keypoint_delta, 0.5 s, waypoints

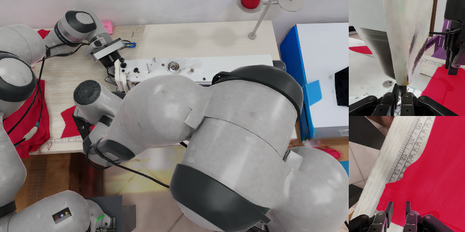R -193 893 236, 0 100 0, -48 0 88, 25. L -149 874 390, 53 31 -79, -83 0 -56, 10. Camera 908, 2 95 31, 100 -2 0

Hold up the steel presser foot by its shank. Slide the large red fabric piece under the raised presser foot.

R538503496501500495496500503 L500498500508500505492500495
